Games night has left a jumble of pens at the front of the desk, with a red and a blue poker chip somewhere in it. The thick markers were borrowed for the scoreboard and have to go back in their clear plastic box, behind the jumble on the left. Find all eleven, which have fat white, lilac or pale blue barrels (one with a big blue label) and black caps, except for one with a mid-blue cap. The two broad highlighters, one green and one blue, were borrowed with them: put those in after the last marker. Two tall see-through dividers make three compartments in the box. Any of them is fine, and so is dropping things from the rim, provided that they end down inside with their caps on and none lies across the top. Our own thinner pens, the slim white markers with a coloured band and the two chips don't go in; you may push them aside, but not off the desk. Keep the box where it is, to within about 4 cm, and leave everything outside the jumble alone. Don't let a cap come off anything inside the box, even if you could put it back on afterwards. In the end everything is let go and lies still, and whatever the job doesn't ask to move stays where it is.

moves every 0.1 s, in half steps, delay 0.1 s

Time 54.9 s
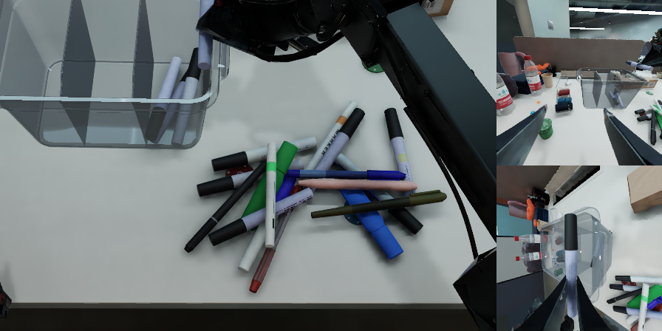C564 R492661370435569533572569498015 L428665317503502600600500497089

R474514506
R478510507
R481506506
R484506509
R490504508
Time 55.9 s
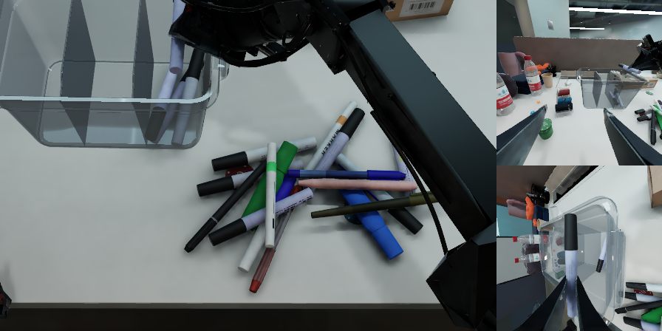C564 R485665371434568532571570497016 L428665317503502600600500497089

R498498503502500501513
hold
hold
hold
hold
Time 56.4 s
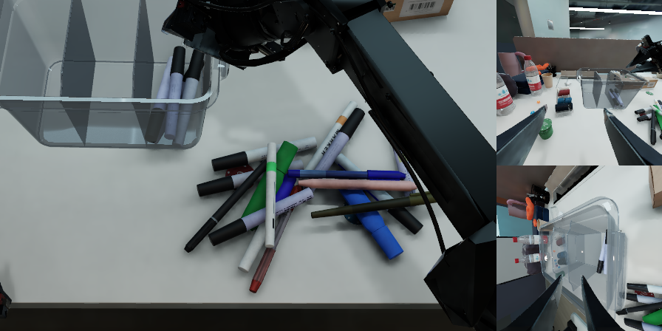C564 R484665371434568533571570497030 L428665317503502600600500497089

hold
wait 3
R515494496499500497500
R529484493501500496500
R553476486501498491500
R569466484502498489500
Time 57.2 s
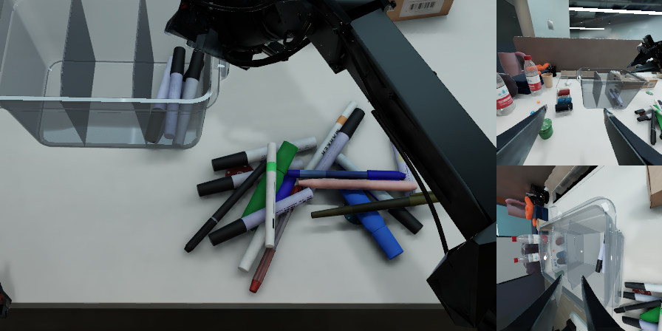C564 R486664371435569532572569498030 L428665317503502600600500497089

R576470481501498488500
R576482477500498490500
R576498474499498487500
R575502476501496488500
R572514479501496484500
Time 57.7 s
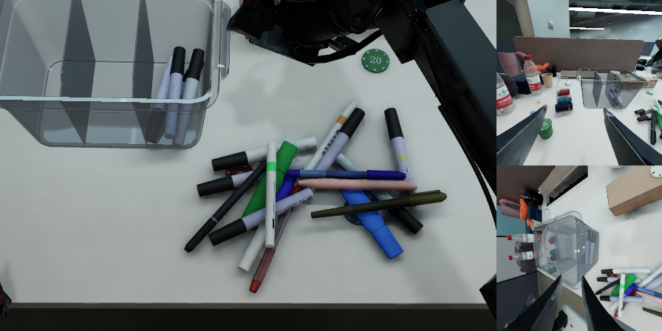C564 R504660367440573533577564499030 L428665317503502600600500497089

R571522478502494479500
R570532480502496475500
R570536480501496474500
R568540481502496472500
R568544481501494470500
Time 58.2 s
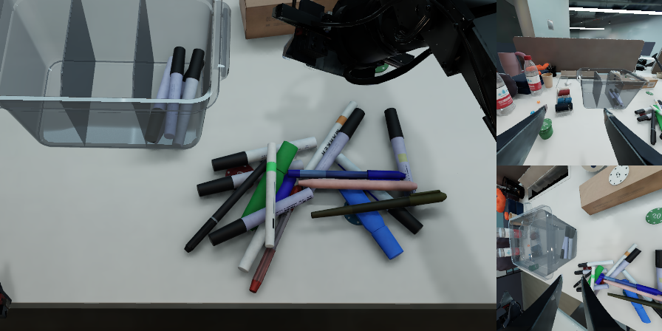C564 R519666363451581532586551502030 L428665317503502600600500497089

R567544483501494470500
R567544483503496471500
R568542481503496471500
R566540485503496471500
R567540487503496471500
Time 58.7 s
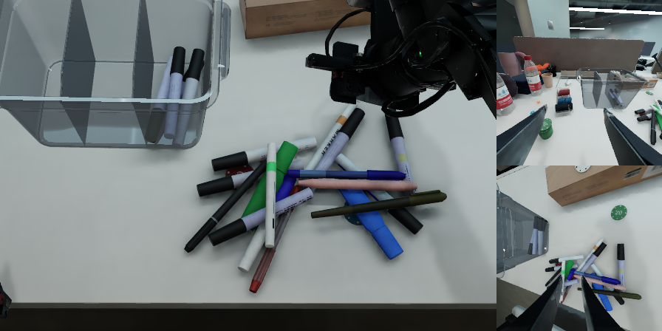C564 R533677359468590531595532506030 L428665317503502600600500497089

R567542487503494471500
R562538487504494473500
R554530488504496476500
R544524492504498481500
R528512495502498487500
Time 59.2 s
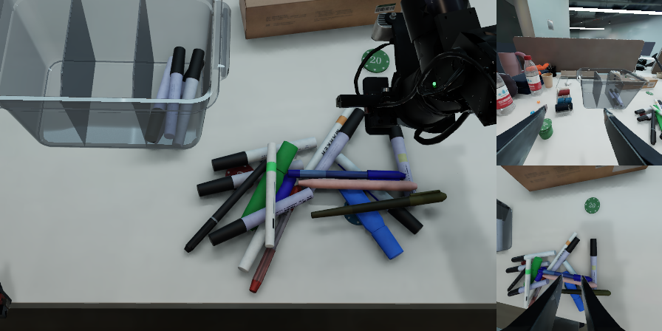C564 R546687356485594531599513510030 L428665317503502600600500497089

R525510495501498488500
R524510493501498488500
R526512491501500488500
R524510493501500491500
R521506495501500491500
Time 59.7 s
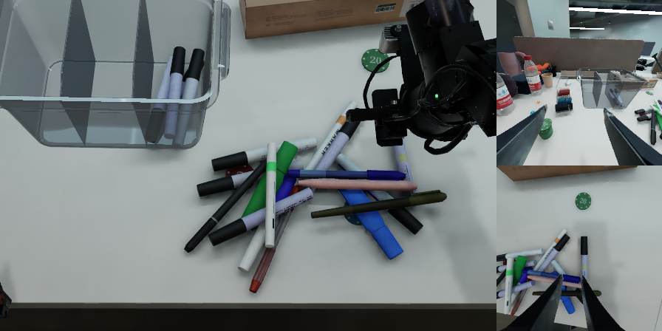C564 R550690355490594532599506511030 L428665317503502600600500497089

R521506495501500491500
R521508495501500491500
R520508492500500493500
R516504494500500493500
R511500495
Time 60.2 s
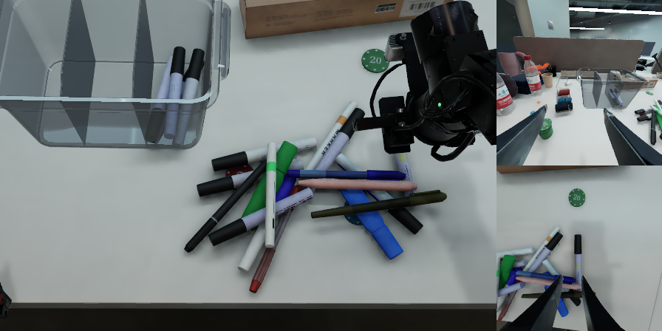C564 R553692355494594533599502512030 L428665317503502600600500497089

R508498496
R508498496
R508498496
R506498495
R503500495
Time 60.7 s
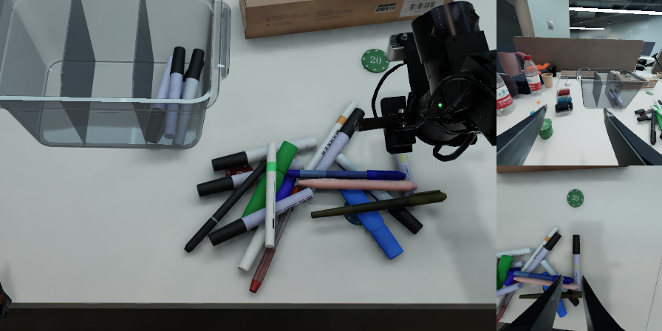C564 R554692355495594533599501512030 L428665317503502600600500497089

R503500495
R502502497
hold
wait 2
R499526497484500499500
R499550494468500497500
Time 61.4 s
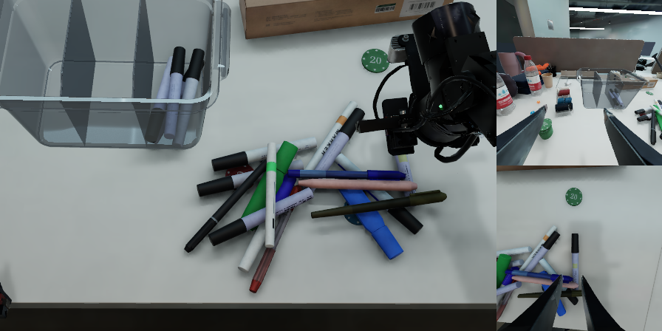C564 R555692355496595532599500512030 L428665317503502600600500497089

R498572496468500497500
R499578497477498499500
R497562505490498500500
R496546509
R496528509
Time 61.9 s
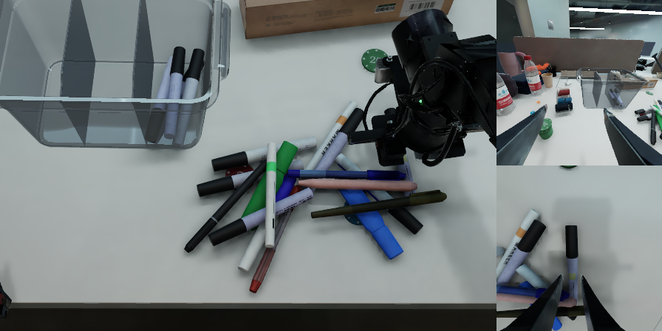C564 R555706354499599515599499512030 L428665317503502600600500497089

R495522507
R498514503
R496510502
R497508501499500502475
R497506501499500502475
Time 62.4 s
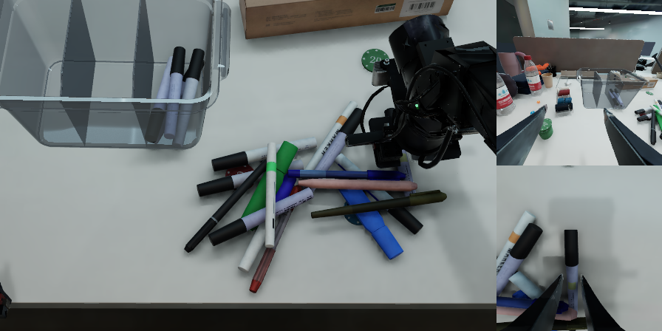C564 R555709355499599516599499512025 L428665317503502600600500497089

R497506501499500502487
R497506501499500502493
R497506501499500502493
R497506501499500502493
R497502501503500502490
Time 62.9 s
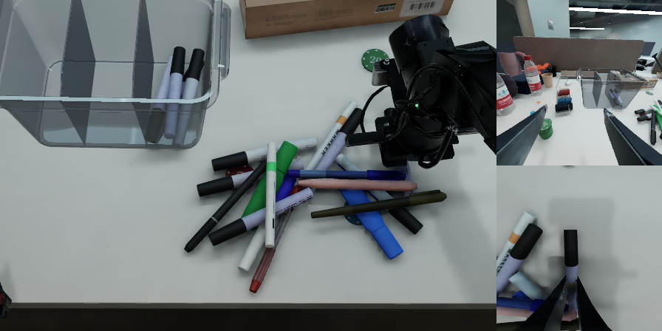C564 R555709355499599516599499512015 L428665317503502600600500497089

R497500501508500503490
R498494503517500504490
R498490503519500504490
R498486506522500503490
R499484509523500501490
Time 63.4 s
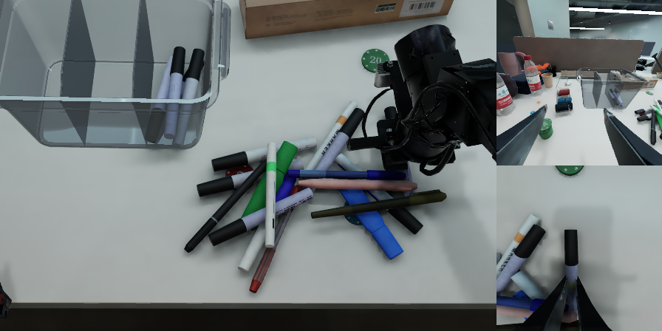C564 R555708355497597525599500512015 L428665317503502600600500497089

R500480514525500502490
R498480518526500501490
R498476525528502502490
R498474528528502502490
R499466530525502502490
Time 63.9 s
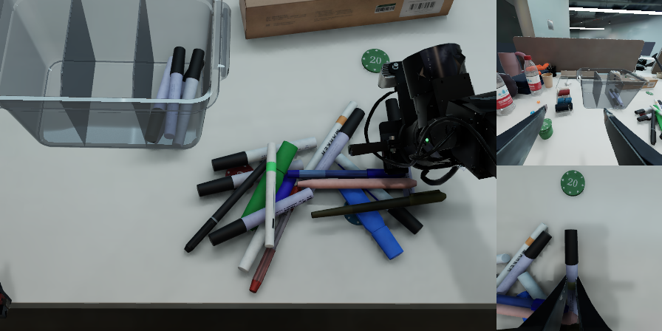C564 R554706357494592540599501512015 L428665317503502600600500497089

R499458530523500501490
R499444523517500500490
R500438517513502499490
R495428511506500509490
R490424508501498520490
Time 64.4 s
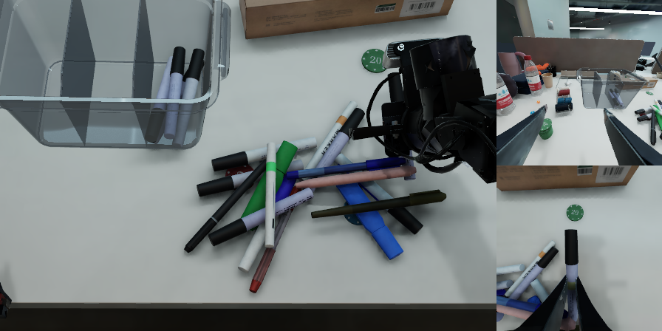C564 R553698362492586550599502513015 L428665317503502600600500497089

R481430504497494532490
R482440502497494537490
R477448499495494540490
R473446501496494541490
R473444504496494541490
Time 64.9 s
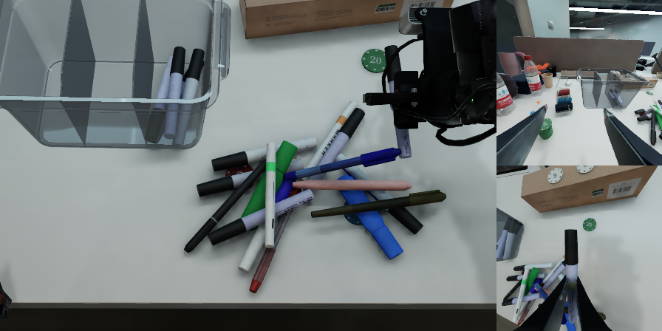C564 R549686363469583546595527516015 L428665317503502600600500497089

R474444502496492541490
R483462500499496526490
R489484498499498512490
R496492499
R497492498
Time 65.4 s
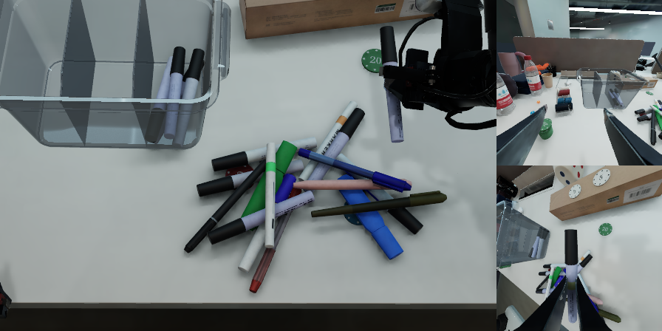C564 R546679364451576544587546518015 L428665317503502600600500497089

R497492498
R497492498
R498494499
R498494499
R498494499
R500494500
hold
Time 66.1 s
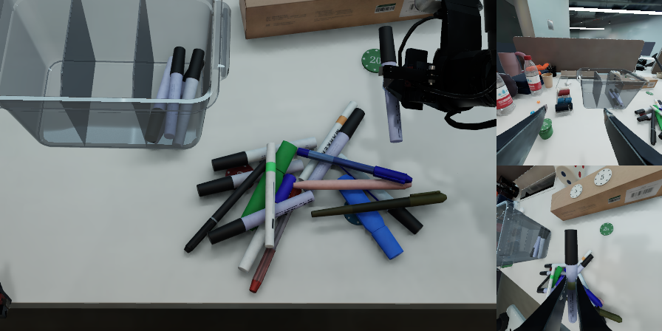C564 R546678364451575543587546518015 L428665317503502600600500497089

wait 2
R485486504503500499490
R467474506504502501490
R450462509509502501490
R446456512510504500490
R445452516511506498490
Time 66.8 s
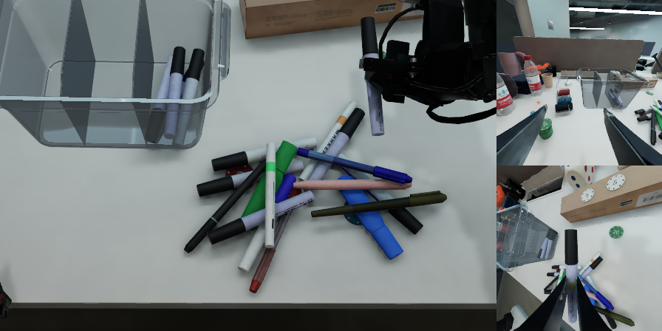C564 R538673364450574545586547519015 L428665317503502600600500497089

R445452516511506498490
R447456514510508500490
R448458513510508500490
R447460514510506500490
R445460516510506500490
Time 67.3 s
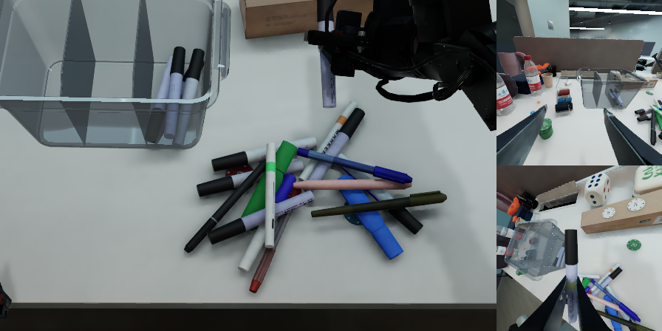C564 R524661366450569553586546522015 L428665317503502600600500497089

R445466516508506498490
R444470515507508497490
R439476514507508497490
R437482515506506499490
R434492518504506498490
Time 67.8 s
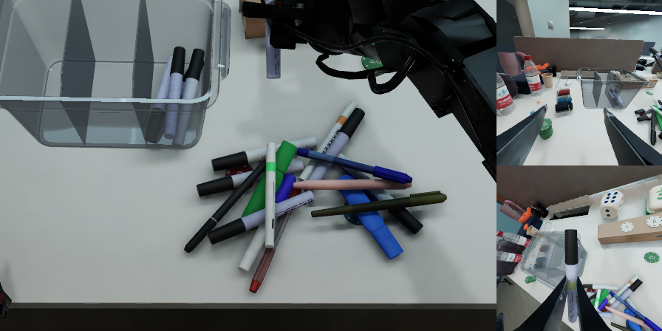C564 R509651369451565558586545523015 L428665317503502600600500497089

R434500518502506497490
R431506516502506497490
R431510516
R431508516503504499490
R433510517506504499490
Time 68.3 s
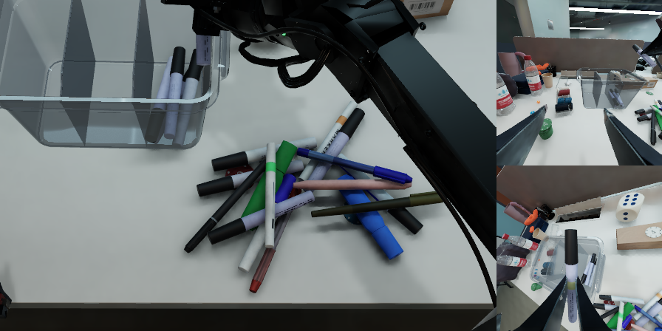C564 R491650371451563560586544524015 L428665317503502600600500497089

R433508517509506501490
R430508518509506504490
R430514518509506504490
R433520520509506504490
R447540517508506503490
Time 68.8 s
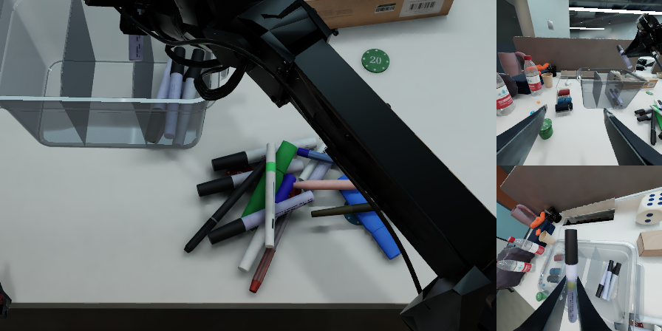C564 R473652374450559564585545526015 L428665317503502600600500497089

R463548516506506502490
R477538516506506499490
R488534514502504497490
R493534510501504496490
R496530509501504496490
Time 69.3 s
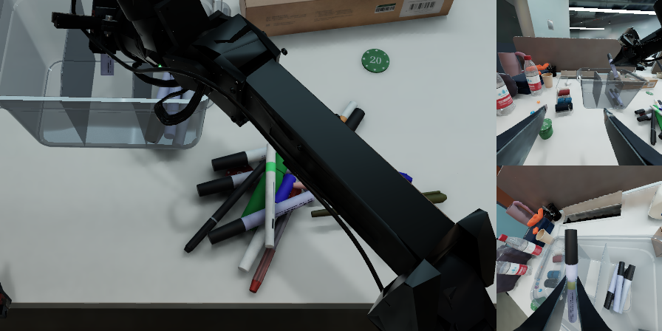C564 R466661375450558564586545525015 L428665317503502600600500497089

R496526509
R497524508499504497490
R497522508
R498518506
R498516506501504496490
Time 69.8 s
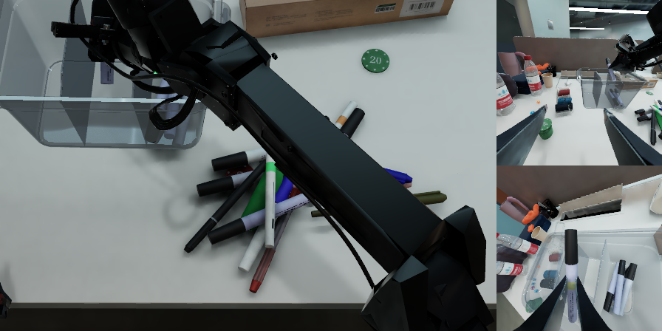C564 R465666375452560564586544524015 L428665317503502600600500497089

R498518506
R499522504
R501518506501504498518
R500508507503504499518
R500502507503502499513
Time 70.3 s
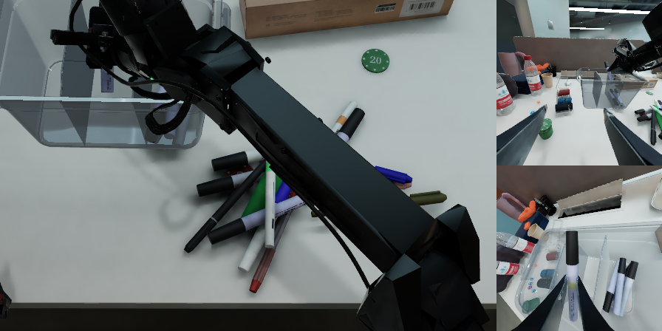C564 R465669375453561563587543524023 L428665317503502600600500497089

R503502507
R501502506
R501504506
R503504507
R502504504
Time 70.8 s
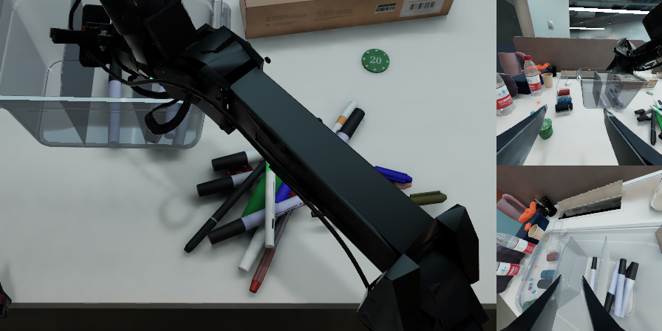C564 R465669375453561564587543524030 L428665317503502600600500497089

hold
hold
hold
hold
R514496493502496497500
R527492485502490494500
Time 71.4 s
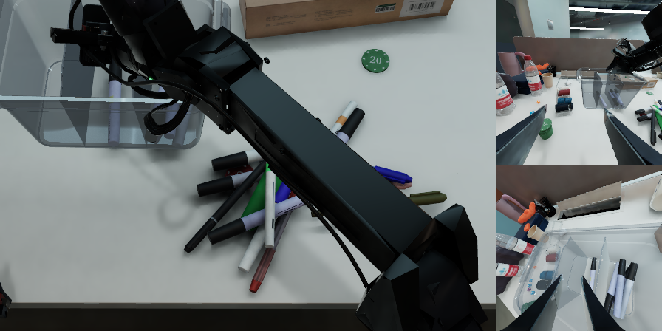C564 R465669375453561564588542523030 L428665317503502600600500497089

R541478472504476491495
R551472467505466489495
R550474469506460487500
R543478469509458487500
R537486467507456486500
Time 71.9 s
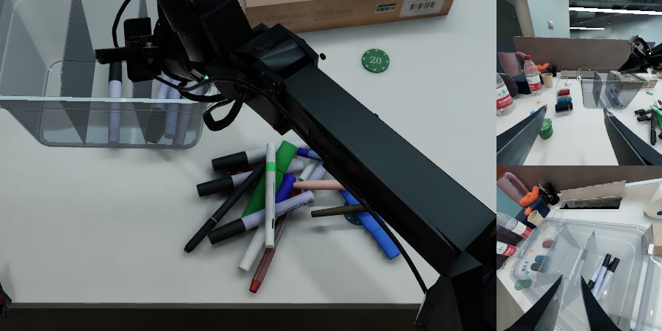C564 R476667370447564556585534541026 L428665317503502600600500497089

R532488464506456485500
R534492465504456483500
R536494464504456483500
R535498463504456483500
R535496463503456485500
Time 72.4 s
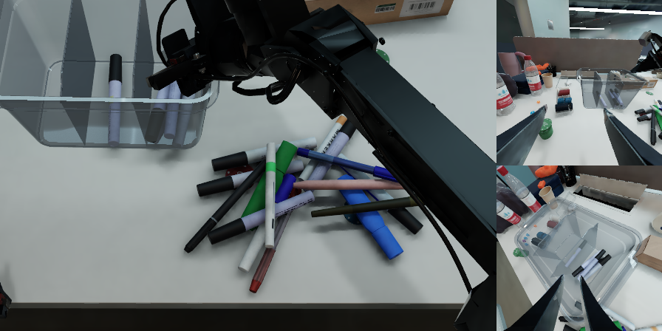C564 R485666365440569541571522567026 L428665317503502600600500497089

R532496464503454485500
R532494464503454485500
R534496465503454485500
R535506463501456484500
R533514462501456484500
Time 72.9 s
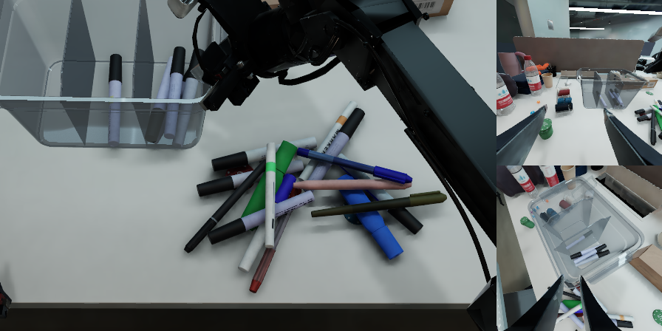C564 R493664359439575524549511587026 L428665317503502600600500497089

R533514462501456484500
R535514463500456486500
R534516460499456484500
R535522459499456484500
R537524460499456484500
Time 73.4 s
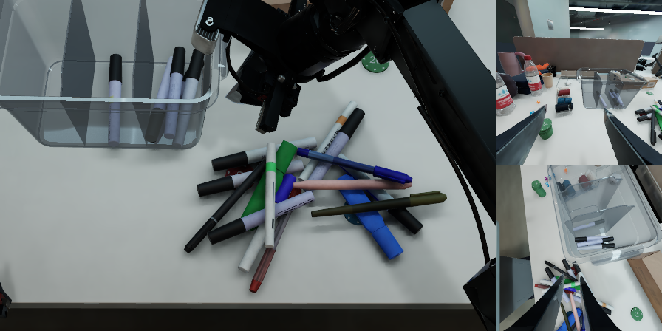C564 R502667354444583509521503598026 L428665317503502600600500497089

R537528460500456486500
R539534461500456486500
R540542462499456484500
R543550462499458484500
R542552463499462484500
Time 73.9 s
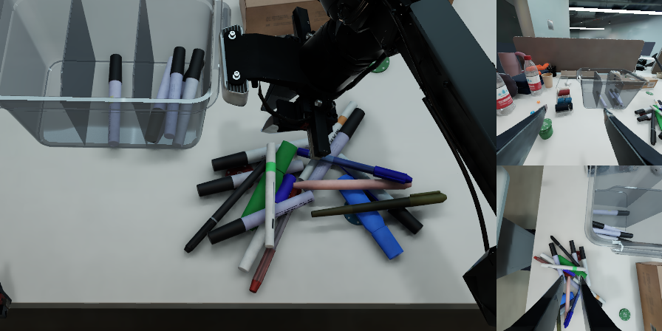C564 R510674347454589495489499599026 L428665317503502600600500497089

R535544466499466487500
R528526473501472491500
R516510480501482496500
R513508485499486497500
R512508482499486497500
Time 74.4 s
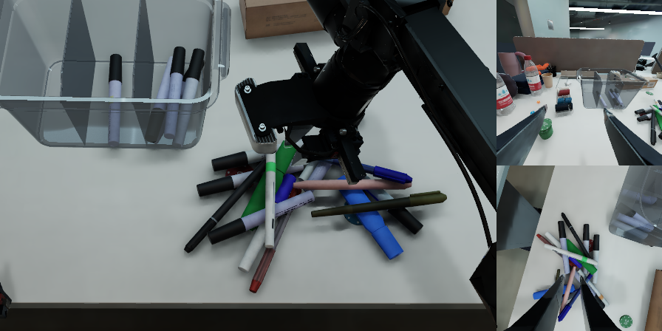C564 R517684343464593488469500595026 L428665317503502600600500497089

R514510480498488496500
R512508482498490496500
R510506485498490499500
R510506485498490499500
R511506483497490498500
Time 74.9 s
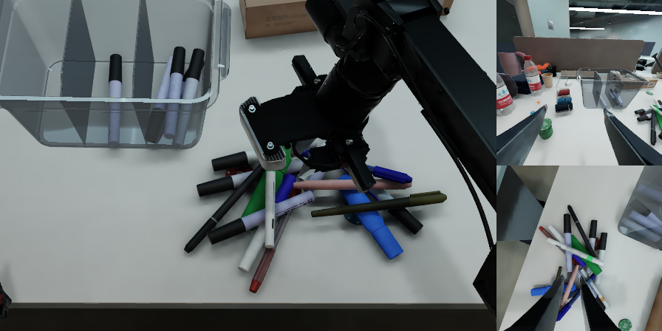C564 R520687341468594486461500592026 L428665317503502600600500497089

R510504485497492498500
R507500486497494498500
R505496486
R502494487
R502494487
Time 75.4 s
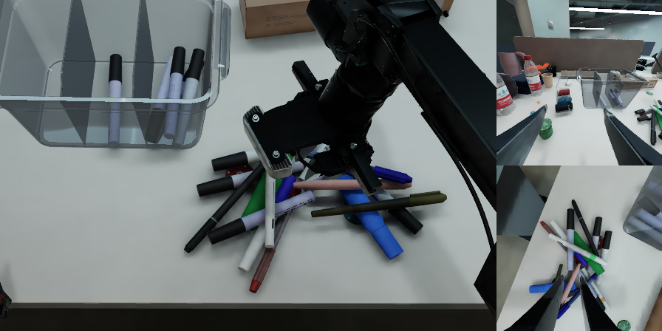C564 R521689341470594486457500590026 L428665317503502600600500497089

R502494487
R502494487
R502496489
R500498493
R499498494
R498498496
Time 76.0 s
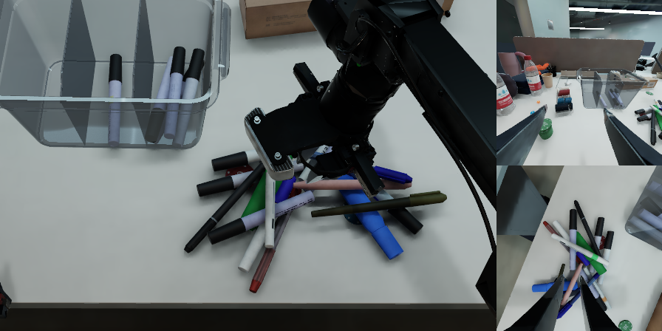C564 R522688340471594484457501590026 L428665317503502600600500497089

hold
hold
hold
R499528497499502502500
R500554493
R492568494502504501500
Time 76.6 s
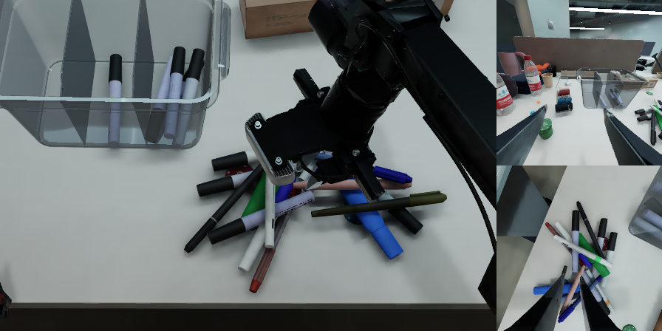C564 R522691338470594482457503590026 L428665317503502600600500497089

R484568499
R482552502506502502500
R481538504
R487526505
R491520503
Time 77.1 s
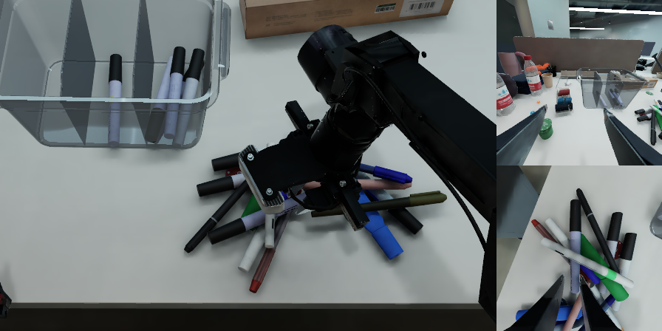C564 R519703337469594484458501591026 L428665317503502600600500497089

R496516502
R497512501
R499510502498502499480
R499510502498502499480
R499508502498502499490
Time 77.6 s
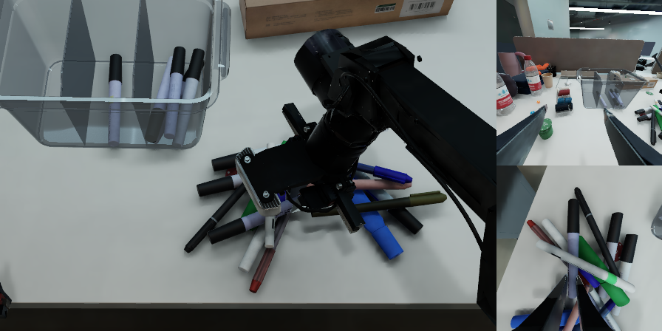C564 R519704337469594485458501591015 L428665317503502600600500497089

R499508502499500497492
R500508500499500497492
R500508500501500498492
R502502501502500494490
R503498502505500489490
